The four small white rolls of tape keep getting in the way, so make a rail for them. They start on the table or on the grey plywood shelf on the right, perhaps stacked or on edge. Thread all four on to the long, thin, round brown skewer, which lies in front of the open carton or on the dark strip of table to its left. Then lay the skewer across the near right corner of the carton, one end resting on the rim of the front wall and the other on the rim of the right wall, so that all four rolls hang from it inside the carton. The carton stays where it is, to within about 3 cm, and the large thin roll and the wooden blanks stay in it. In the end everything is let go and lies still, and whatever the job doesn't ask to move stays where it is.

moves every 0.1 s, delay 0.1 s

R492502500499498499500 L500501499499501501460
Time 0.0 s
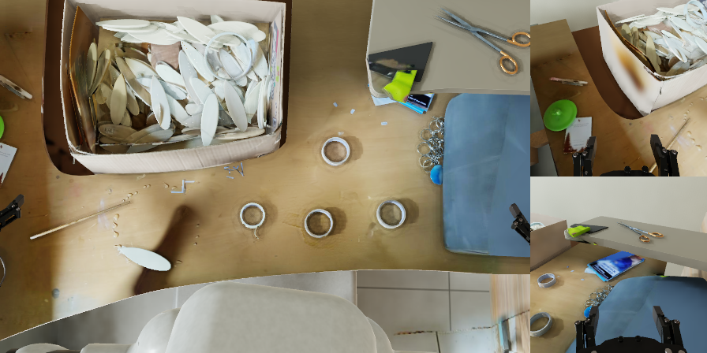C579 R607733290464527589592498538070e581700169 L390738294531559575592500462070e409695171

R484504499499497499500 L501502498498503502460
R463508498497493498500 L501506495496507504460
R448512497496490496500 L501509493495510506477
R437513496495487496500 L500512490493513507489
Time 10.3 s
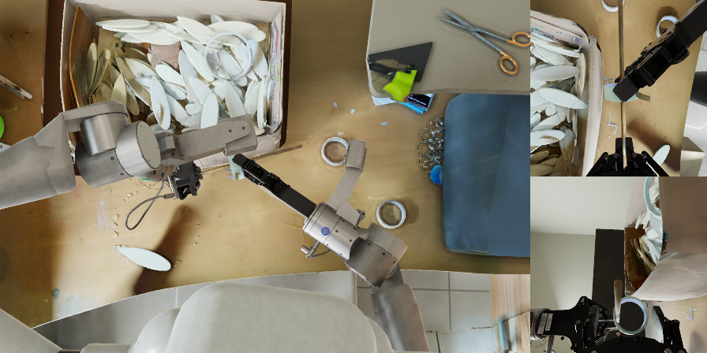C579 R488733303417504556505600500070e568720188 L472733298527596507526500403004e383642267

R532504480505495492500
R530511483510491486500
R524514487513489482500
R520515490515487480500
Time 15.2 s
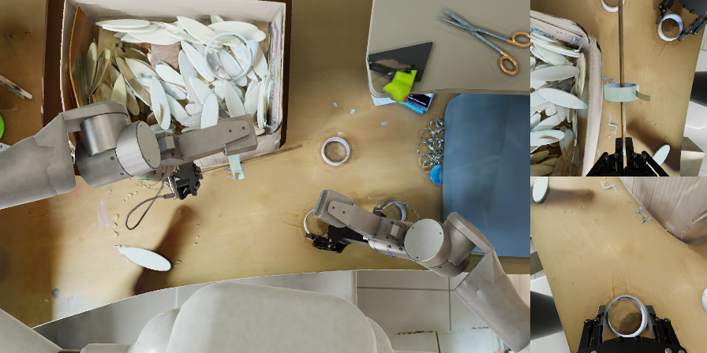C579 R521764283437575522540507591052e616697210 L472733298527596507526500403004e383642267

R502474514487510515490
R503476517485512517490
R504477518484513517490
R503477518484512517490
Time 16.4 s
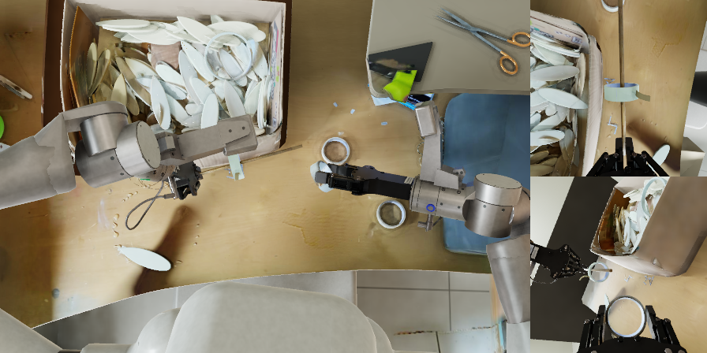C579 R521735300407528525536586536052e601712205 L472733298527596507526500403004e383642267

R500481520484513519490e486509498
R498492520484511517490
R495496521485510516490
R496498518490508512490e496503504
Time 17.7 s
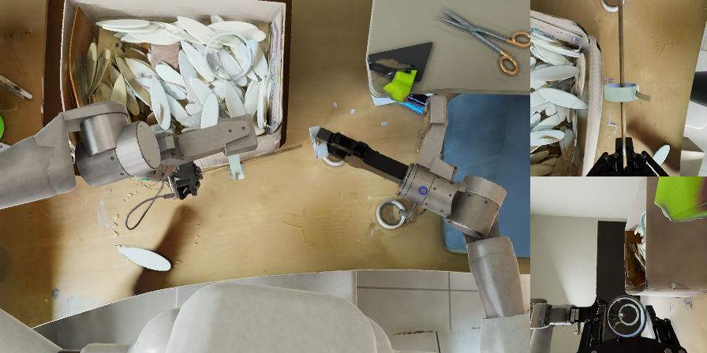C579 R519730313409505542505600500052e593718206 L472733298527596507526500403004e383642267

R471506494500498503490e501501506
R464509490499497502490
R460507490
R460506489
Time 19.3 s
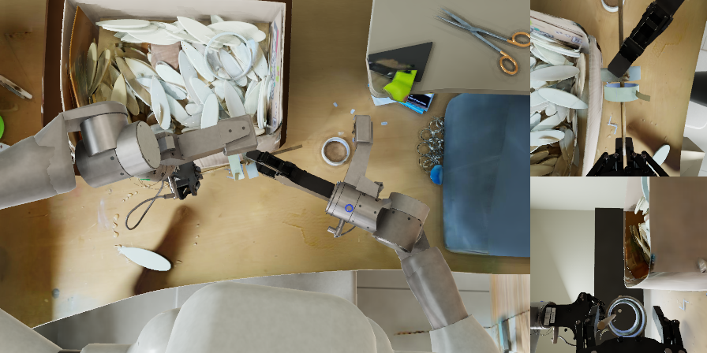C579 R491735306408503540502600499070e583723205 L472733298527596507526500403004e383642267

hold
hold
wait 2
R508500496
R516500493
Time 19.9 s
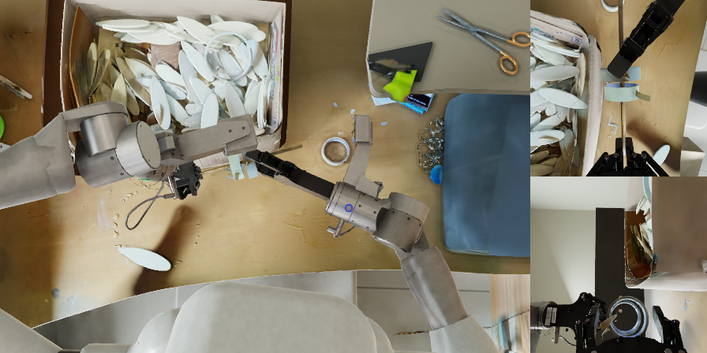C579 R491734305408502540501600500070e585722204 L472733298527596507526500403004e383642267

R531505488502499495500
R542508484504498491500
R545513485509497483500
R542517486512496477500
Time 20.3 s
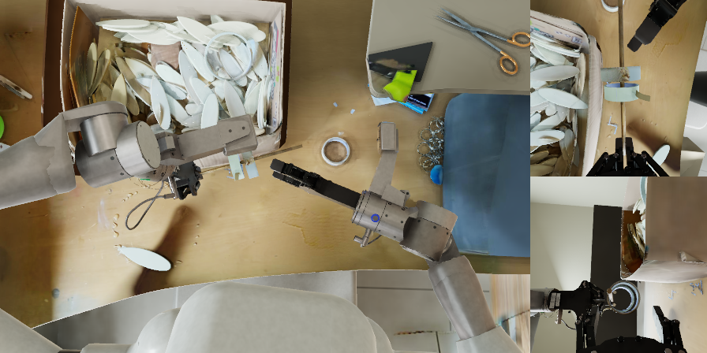C579 R505737300408511538514599506070e594715200 L472733298527596507526500403004e383642267

R539516488513495475500
R538516488512494475500
R538516488513494475500
R539516488513494475500
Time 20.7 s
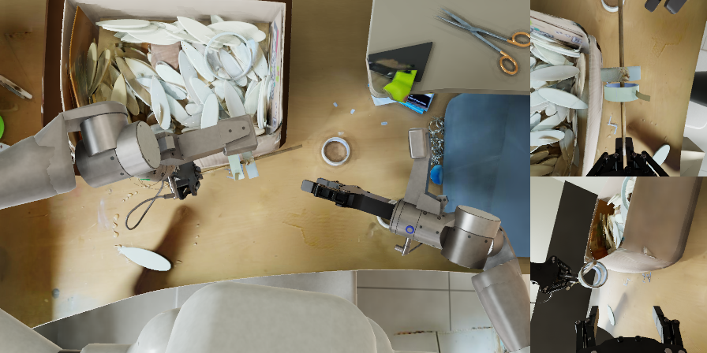C579 R521744295414536536546585526070e607703197 L472733298527596507526500403004e383642267

R538516487512494475500
R538516487513494475500
R538516486513494475500
R538517485512494475500
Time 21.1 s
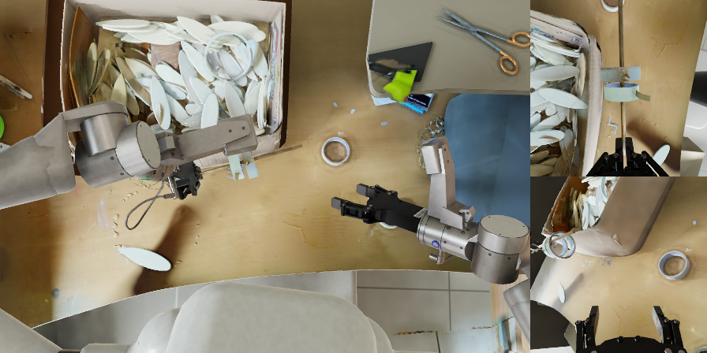C579 R536750291428558539570556545070e615689193 L472733298527596507526500403004e383642267

R537517486512494475500
R537517486512495476500
R536516486511495477500
R534515486510495477500
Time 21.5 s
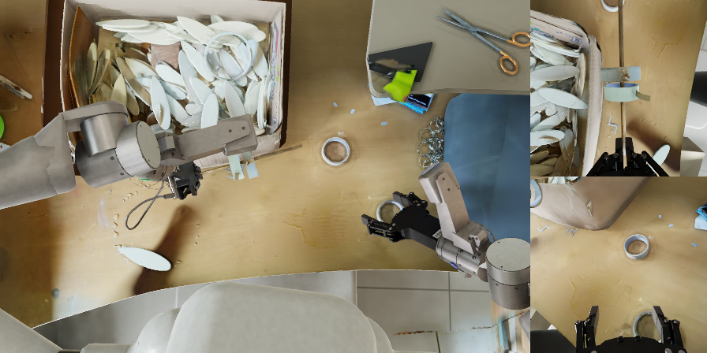C579 R550756287447571545579524557070e617679188 L472733298527596507526500403004e383642267

R524511489507496483500
R515507491504498490500e493494486
R508503496502499496500e494500490
R502500499
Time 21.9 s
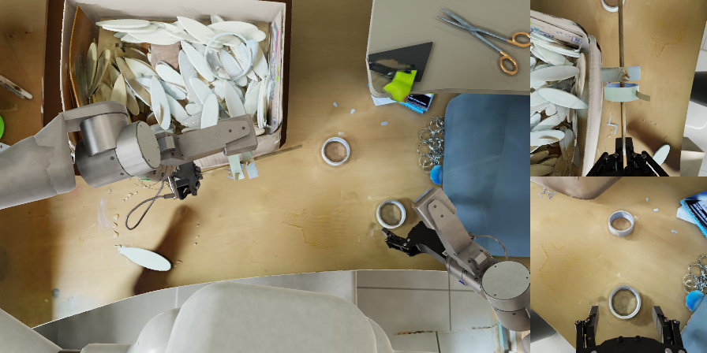C579 R559760284460577550579501561070e615674183 L472733298527596507526500403004e383642267

hold
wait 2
R499504502
R497508505
R493514509
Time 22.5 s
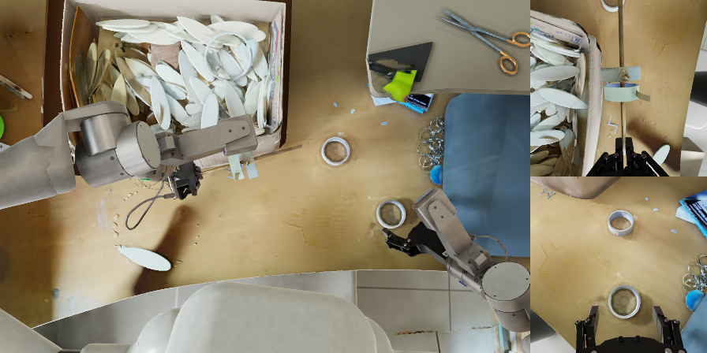C579 R559762285460577550579501561070e615676184 L472733298527596507526500403004e383642267

R490519512
R492520510
R495518507
R498513504
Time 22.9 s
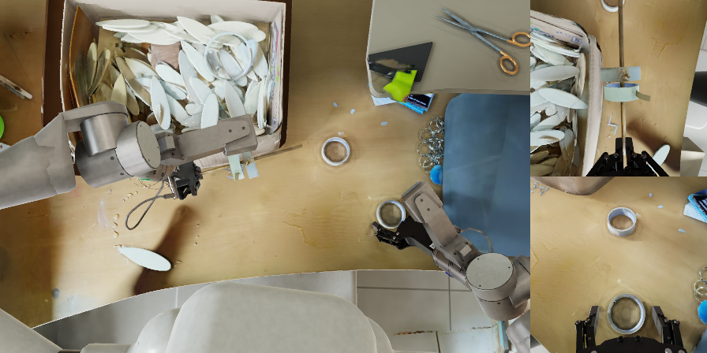C579 R556769288460577550579501561070e617681190 L472733298527596507526500403004e383642267

R500508502
R500503501501500499460
R500501501501500499460
R499501500500500500470
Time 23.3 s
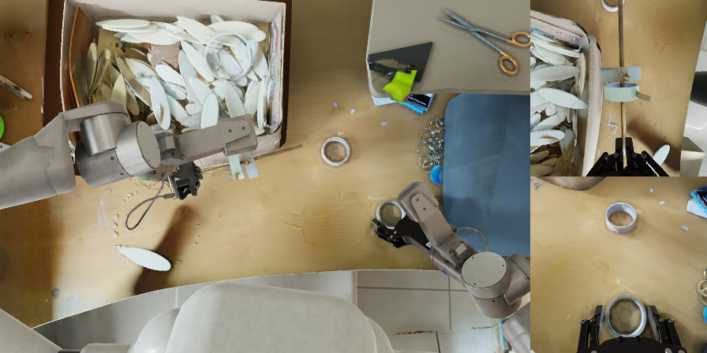C579 R556771288461577550579500561050e617682191 L472733298527596507526500403004e383642267

R499500500500500500479
R500500500500500500479
R500500500500500500479
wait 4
R500495500
R500490500
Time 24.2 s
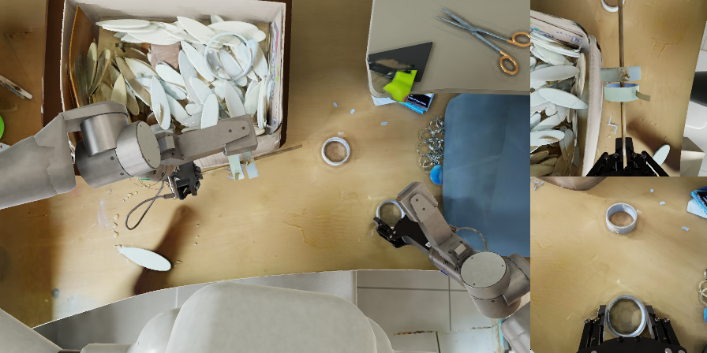C579 R556771288461577550579500561050e617682191 L472733298527596507526500403004e383642267

R495479502498501505490
R490472504495502509490
R484470509492504515490
R479471512490505521490
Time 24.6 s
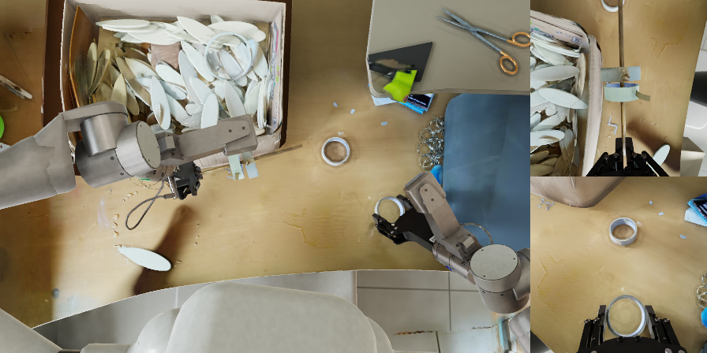C579 R551761289452575545580517558050e617683191 L472733298527596507526500403004e383642267

R478472517490506523490
R480474518490506523490
R478474517489506523490
R478475517488506523490
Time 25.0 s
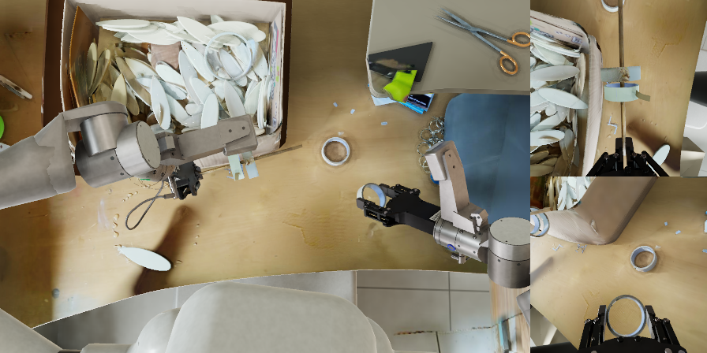C579 R541750294431561539572552545050e615690194 L472733298527596507526500403004e383642267

R477474517489506524490
R477474517489506524490
R476474516488506524490
R477474516488506523490
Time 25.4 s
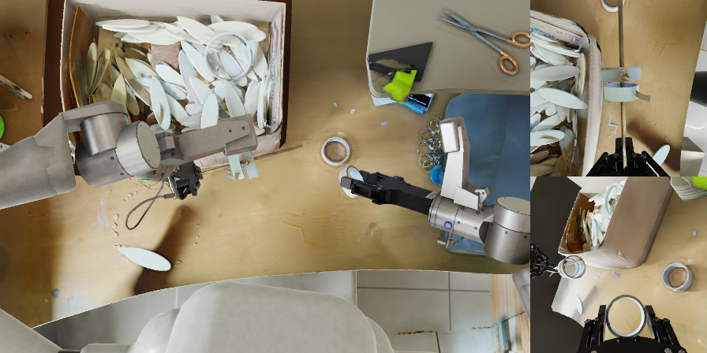C579 R531739300416541536551581528050e610700199 L472733298527596507526500403004e383642267

R477476516489506523490
R477477517489506524490
R480484520488506523490
R484489523489506522490e488516516
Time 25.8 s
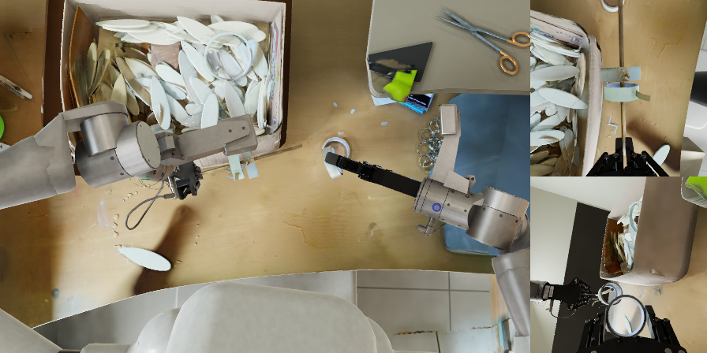C579 R523730307410517539522597509050e602710202 L472733298527596507526500403004e383642267

R489496520492504516490e496508516
R494502513495502509490
R498501507498501504490
R499500503
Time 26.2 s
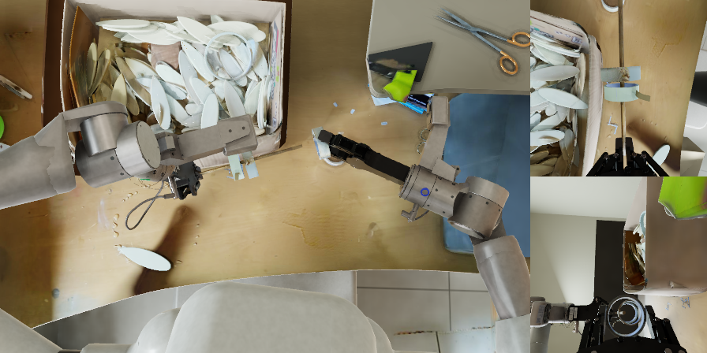C579 R520729313409505542506600501050e600714206 L472733298527596507526500403004e383642267

hold
hold
hold
R495500499
R490501497
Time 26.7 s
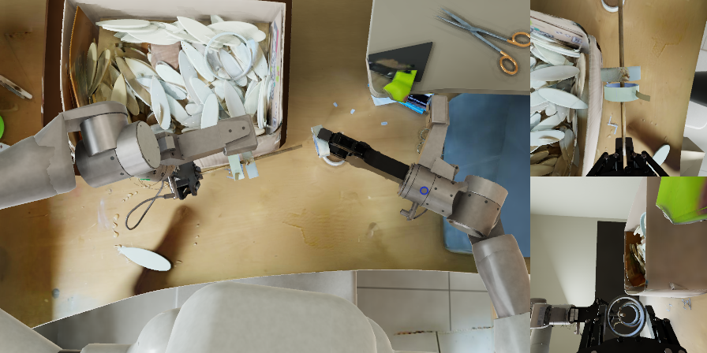C579 R519729313410505542506600500050e598715207 L472733298527596507526500403004e383642267

R477503493
R467505490500499501490
R460507487
R459509487
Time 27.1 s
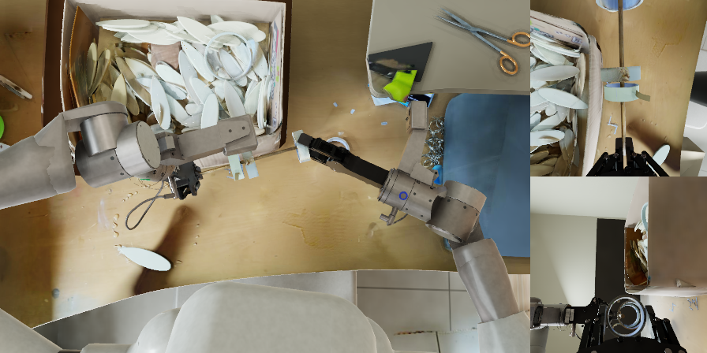C579 R508732310409505542505600500050e594717206 L472733298527596507526500403004e383642267

R465506489
R472504491
R483503494
R489501496
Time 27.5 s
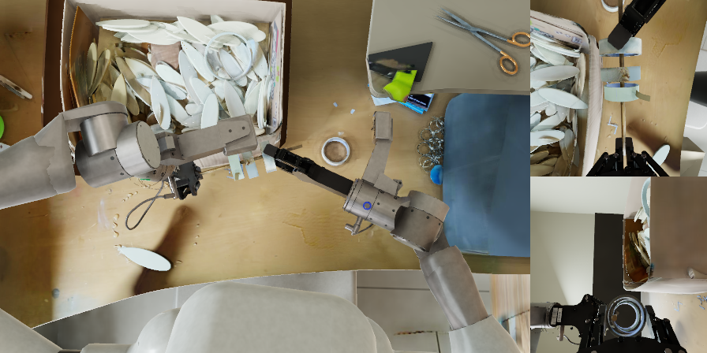C579 R498734307409504542505600500050e589720205 L472733298527596507526500403004e383642267

R495501498500500500521
R498500499500500500521
R500500499500500500518
hold
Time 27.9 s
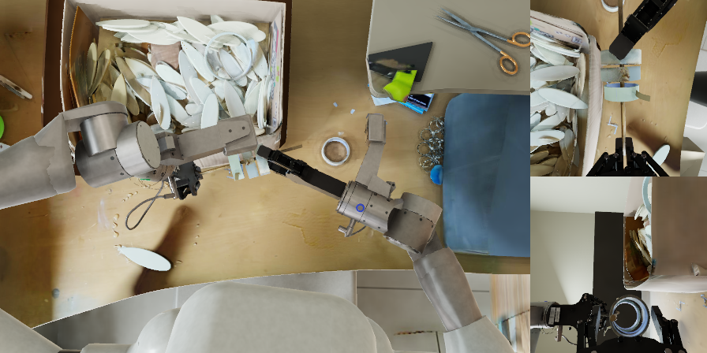C579 R496734307409504542505600500070e588721204 L472733298527596507526500403004e383642267

hold
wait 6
R507500497
R514499494
R526503491501500495500
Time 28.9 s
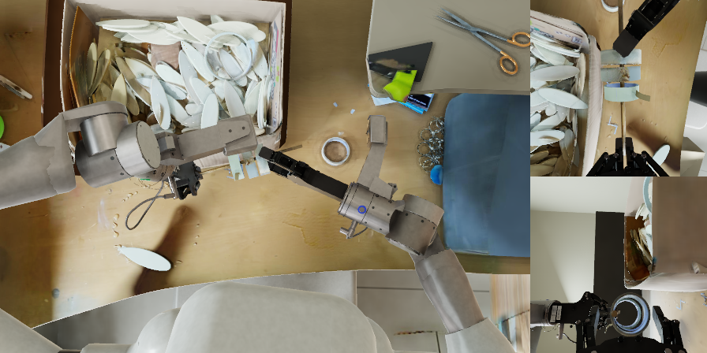C579 R497733306409504542504600501070e589719203 L472733298527596507526500403004e383642267

R534506489502499491500
R531511493505499483500
R524516498507499477500
R519514502508499475500
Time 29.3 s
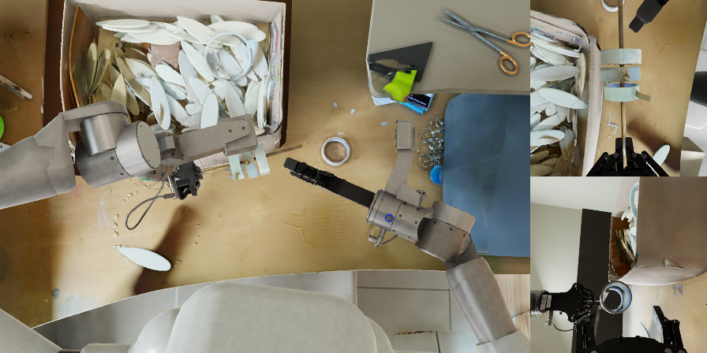C579 R510738303412521542526596507070e598713200 L472733298527596507526500403004e383642267

R519515503508499474500
R518514504509499474500
R518515504509499474500
R516514506509499475500
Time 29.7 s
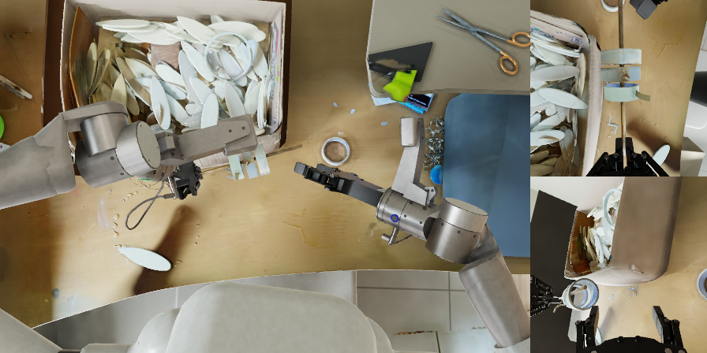C579 R518746304425549545561578517070e604709202 L472733298527596507526500403004e383642267

R515514507508499475500
R514514509508498474500
R513513510509498474500
R512512511509498475500e495509514
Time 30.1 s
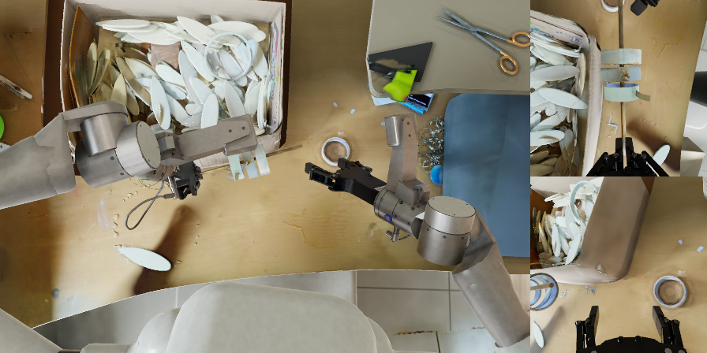C579 R525753308448568551585546525070e605709206 L472733298527596507526500403004e383642267

R512513510508498475500
R511512510508499476500
R510512510508499477500
R505509506505498484500
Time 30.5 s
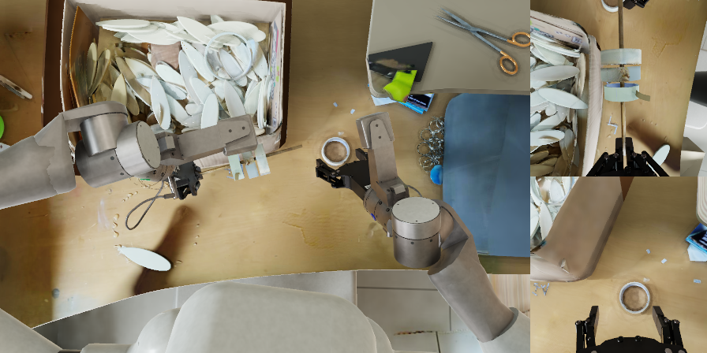C579 R532759312474576559595509529070e603712211 L472733298527596507526500403004e383642267

R503507504503499490500
R502503503502500495500
R500502500
hold
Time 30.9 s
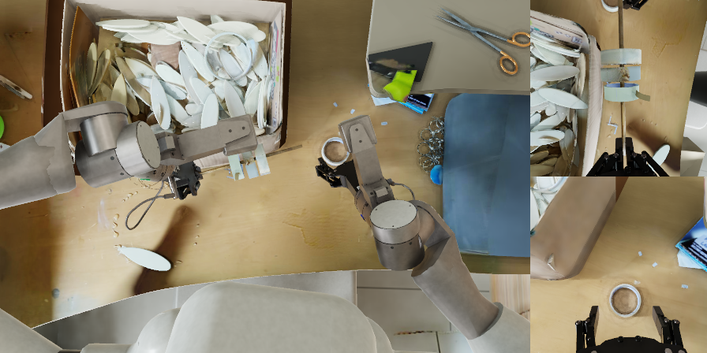C579 R533760313480577561595501531070e601714214 L472733298527596507526500403004e383642267

hold
R500504504
R499508507
R496514512
R495519515
